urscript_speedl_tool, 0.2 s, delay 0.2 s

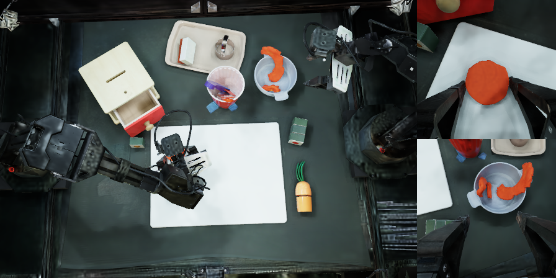R 240 887 394, -56 82 12, 18 -1 98, 61. L -102 1037 217, -26 73 64, 92 -2 40, 55. Camera 1053, -1 97 24, 100 1 0

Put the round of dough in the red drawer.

speedl(in_tool([0.000, 0.000, 0.000, 0.00, 0.00, 0.00]), a=5) # right
rq_move(0) # right
speedl(in_tool([0.150, -0.035, -0.074, -0.02, -0.44, -0.12]), a=5) # left
rq_move(41) # left
